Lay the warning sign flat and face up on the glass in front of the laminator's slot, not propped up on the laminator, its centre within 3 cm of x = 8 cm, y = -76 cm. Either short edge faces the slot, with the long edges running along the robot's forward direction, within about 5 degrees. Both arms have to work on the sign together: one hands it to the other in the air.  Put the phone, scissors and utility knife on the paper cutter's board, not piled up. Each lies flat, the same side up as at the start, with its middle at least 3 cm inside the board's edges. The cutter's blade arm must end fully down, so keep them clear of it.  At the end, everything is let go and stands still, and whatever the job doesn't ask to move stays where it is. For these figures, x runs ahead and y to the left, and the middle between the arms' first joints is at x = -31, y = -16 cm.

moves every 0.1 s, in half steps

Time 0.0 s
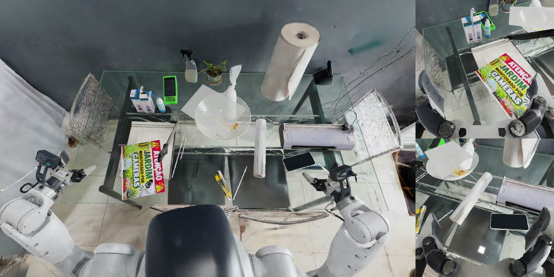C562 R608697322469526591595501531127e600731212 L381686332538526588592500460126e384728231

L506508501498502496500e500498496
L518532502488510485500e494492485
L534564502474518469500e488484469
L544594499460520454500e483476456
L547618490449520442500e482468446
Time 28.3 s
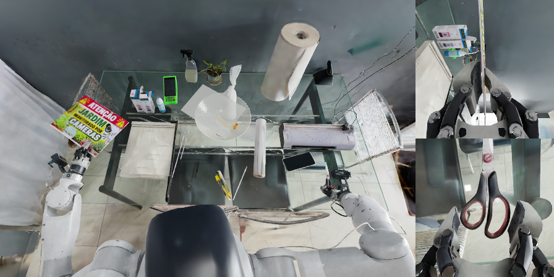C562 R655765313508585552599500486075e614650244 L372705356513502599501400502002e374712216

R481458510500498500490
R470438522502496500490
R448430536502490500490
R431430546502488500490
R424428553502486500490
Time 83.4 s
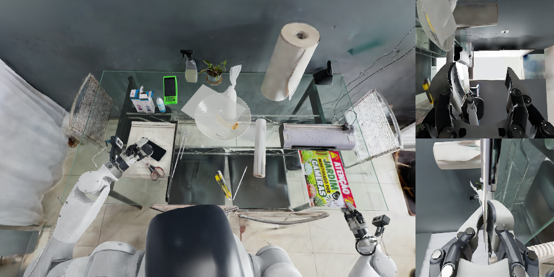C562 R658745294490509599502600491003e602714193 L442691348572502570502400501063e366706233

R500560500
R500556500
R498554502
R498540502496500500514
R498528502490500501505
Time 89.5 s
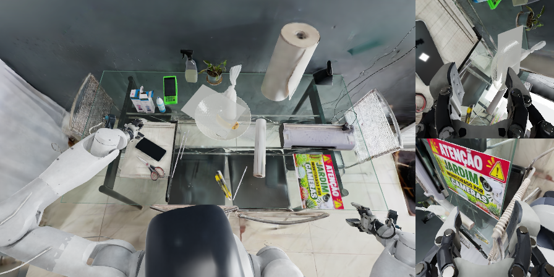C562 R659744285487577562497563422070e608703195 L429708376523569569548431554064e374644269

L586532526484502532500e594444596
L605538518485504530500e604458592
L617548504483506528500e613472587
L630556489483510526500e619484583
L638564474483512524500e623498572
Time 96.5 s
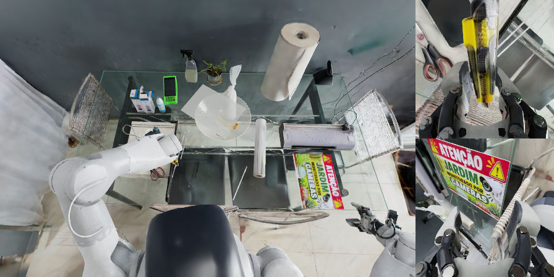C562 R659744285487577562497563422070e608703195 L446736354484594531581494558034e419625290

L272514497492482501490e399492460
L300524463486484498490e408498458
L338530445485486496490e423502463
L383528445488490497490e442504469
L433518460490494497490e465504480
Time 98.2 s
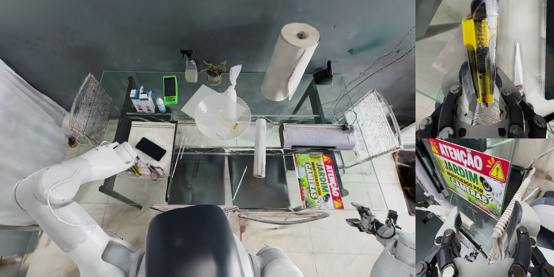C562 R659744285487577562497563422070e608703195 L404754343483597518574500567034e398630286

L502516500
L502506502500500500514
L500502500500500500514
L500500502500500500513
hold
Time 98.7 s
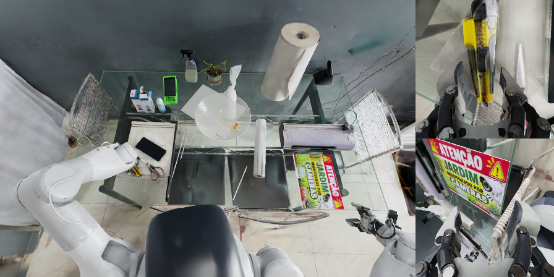C562 R659744285487577562497563422070e608703195 L404755343483597518574500567046e398631286

L500488500
L500478500
L485456494500500500514
L472442487500500500514
L455432481502498502540
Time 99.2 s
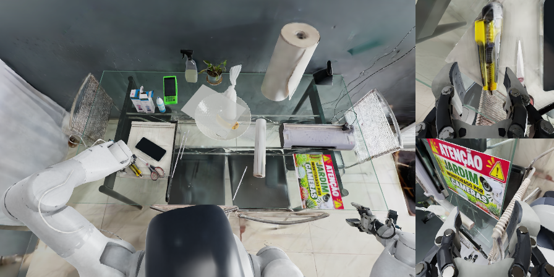C562 R659744285487577562497563422070e608703195 L400746342484597518575501566065e397626280

L447432474502498500533
L455448477500498500528
L468464486500498500512
L485484492500498500506
L494494497
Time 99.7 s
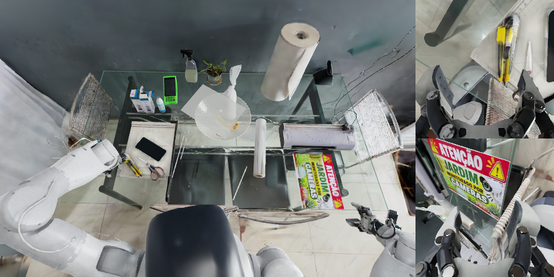C562 R659744285487577562497563422070e608703195 L393736338483597518574500567098e394621270

hold
hold
hold
hold
hold
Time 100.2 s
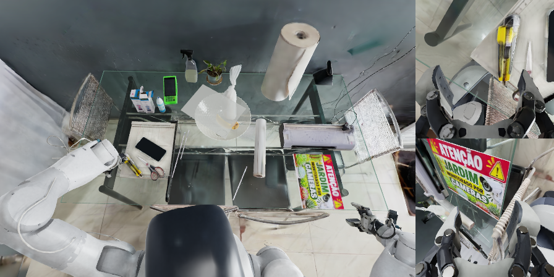C562 R659744285487577562497563422070e608703195 L392736338483597518574500567099e394621270

hold
hold
hold
hold
hold
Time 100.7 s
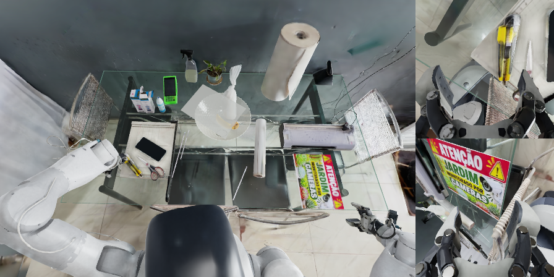C562 R659744285487577562497563422070e608703195 L392736338483597518574500567099e394621270

hold
hold
hold
hold
hold
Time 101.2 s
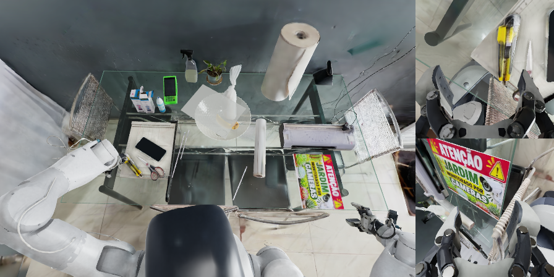C562 R659744285487577562497563422070e608703195 L392736338483597518574500567099e394621270

done
